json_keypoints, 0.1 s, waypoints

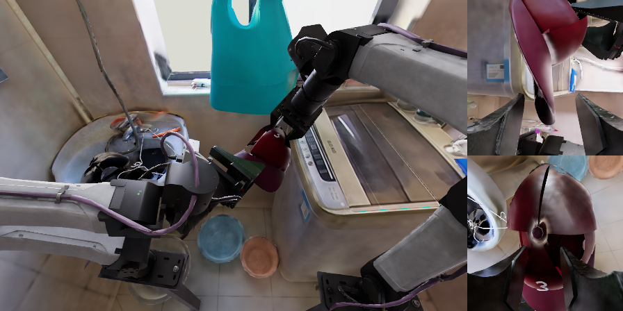R 304 -52 695, 36 24 -90, -44 -81 -40, 39. L 168 11 681, 87 -44 -25, 8 -37 93, 60. Camera -107 5 1034, 68 11 -73, 13 -99 -3
{"right": {"points": [260.0, -80.6, 802.9, 316.7, -27.8, 706.6, 290.7, -75.3, 683.3]}, "left": {"points": [64.4, 63.5, 710.1, 171.4, -3.4, 717.8, 165.2, 26.0, 643.5]}}

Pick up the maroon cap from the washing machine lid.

{"right": {"points": [259.5, -81.0, 802.0, 308.4, -43.6, 698.5, 299.5, -60.4, 690.3]}, "left": {"points": [68.7, 60.3, 710.3, 171.9, 1.2, 691.5, 170.6, 8.3, 672.9]}}
